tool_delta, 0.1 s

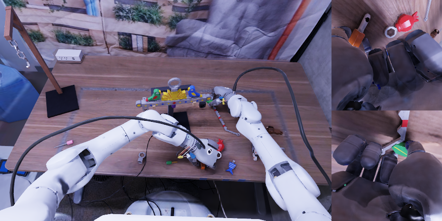R 233 870 675, -23 97 12, -39 2 -92, 25, tips -49 -147 239, -46 -181 239, -19 -135 143, 4 -133 146, 21 -137 140. L 156 866 338, 5 94 35, 100 -3 -6, 27, tips -80 148 216, -80 183 216, -35 141 113, -14 141 110, 7 145 107. Camera 881, 0 81 58, 100 0 0

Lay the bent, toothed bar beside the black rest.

R499500501500501500493t501499500i500501500m500500500r500500500 L500500500500500500503t500500500i500500500r500500500l500500500
